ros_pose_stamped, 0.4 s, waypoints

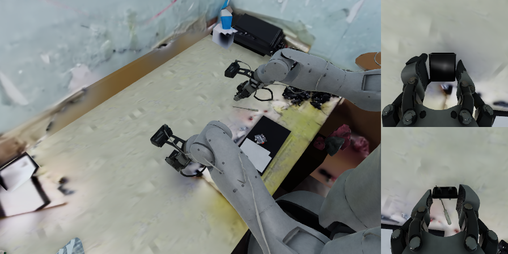R 508 -164 57, 47 8 -88, 16 -99 0, 45. L 497 238 60, 50 7 -86, 15 -99 0, 47. Camera 221 476 754, 39 -43 -81, -75 -66 0
right_pose: {position: {x: 0.5083, y: -0.1639, z: 0.0575}, orientation: {x: -0.966, y: -0.078, z: -0.244, w: 0.022}}
right_gripper: {position: 0.0451}
left_pose: {position: {x: 0.4970, y: 0.2384, z: 0.0603}, orientation: {x: -0.963, y: -0.075, z: -0.259, w: 0.018}}
left_gripper: {position: 0.0471}

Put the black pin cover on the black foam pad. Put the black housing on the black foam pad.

right_pose: {position: {x: 0.4056, y: -0.1485, z: 0.0582}, orientation: {x: -0.966, y: -0.080, z: -0.244, w: 0.022}}
right_gripper: {position: 0.0000}
left_pose: {position: {x: 0.3931, y: 0.1155, z: 0.0606}, orientation: {x: -0.966, y: -0.007, z: -0.259, w: 0.002}}
left_gripper: {position: 0.0023}
